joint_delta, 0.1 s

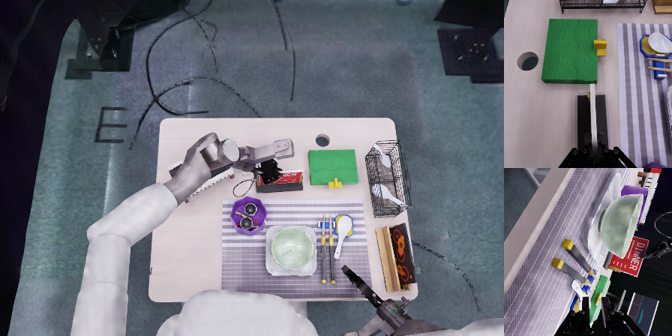R joints 39 81 -130 -98 -39 25 -53, 209 -298 67, 73 52 -44, 24 40 88, 15. L joints -59 9 80 -53 -28 24 -44, 493 -112 105, 4 -64 -77, -100 -7 0, 6. Camera 74 -17 1281, 35 -1 -94, -1 -100 1

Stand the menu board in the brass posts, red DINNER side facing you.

R500500500500500500500501 L501501500499500500500518
